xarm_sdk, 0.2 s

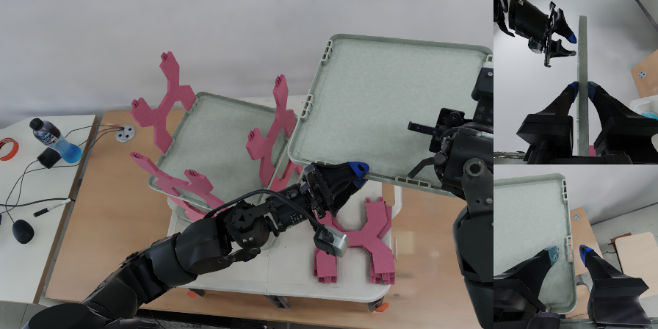R 364 -350 403, 67 -21 -71, -30 -95 0, 34. L 306 -196 381, 50 -87 0, -2 -1 -100, 13. Camera -3 -203 993, 44 27 -86, 14 -96 -23
right.set_servo_cartesian([363.5, -350.1, 403.2, 179.8, -44.6, -17.6])
right.set_gripper_position(308)
left.set_servo_cartesian([306.0, -196.0, 380.6, -90.0, -1.0, -150.1])
left.set_gripper_position(123)

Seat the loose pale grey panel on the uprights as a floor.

right.set_servo_cartesian([372.4, -362.3, 430.3, 182.8, -47.2, -18.8])
right.set_gripper_position(313)
left.set_servo_cartesian([306.3, -183.0, 385.2, -90.1, -1.2, -149.7])
left.set_gripper_position(0)
